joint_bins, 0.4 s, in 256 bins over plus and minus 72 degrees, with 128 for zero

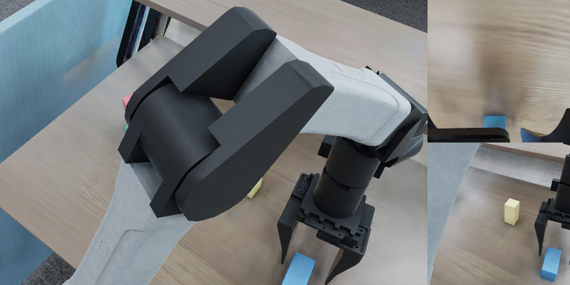R joints -23 122 85 -66 8 -31, 258 -161 26, -26 -3 -96, 15 -99 -1, 60. Camera 8 -182 594, 49 35 -80, 58 -81 0

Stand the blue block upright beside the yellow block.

128 128 128 128 128 128 195
